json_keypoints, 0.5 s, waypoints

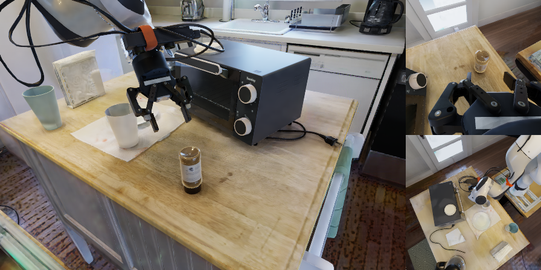R 373 -243 132, -35 -61 -71, -87 49 0, 72. Camera 14 -558 405, 70 46 -54, 53 -85 -4
{"arm": {"points": [414.5, -169.9, 217.1, 412.7, -265.8, 131.6, 332.8, -220.5, 131.8]}}

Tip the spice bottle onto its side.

{"arm": {"points": [403.7, -196.7, 185.2, 401.7, -292.9, 99.9, 321.4, -247.1, 100.2]}}
